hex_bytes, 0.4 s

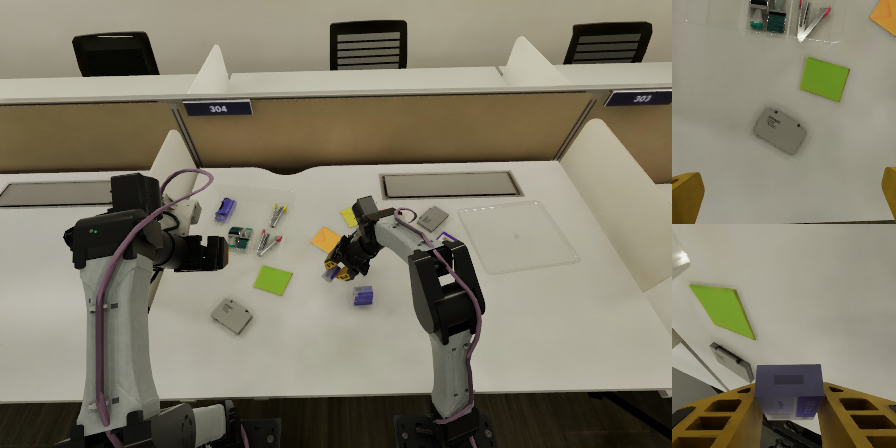R -17 772 456, -64 77 -7, 72 55 -42, 27. L -286 544 354, 2 89 45, 100 -3 2, 91. Camera 858, -1 78 62, 100 2 0

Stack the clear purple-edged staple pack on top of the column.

7FF8F375279D883B7BFFF800800800800800800090
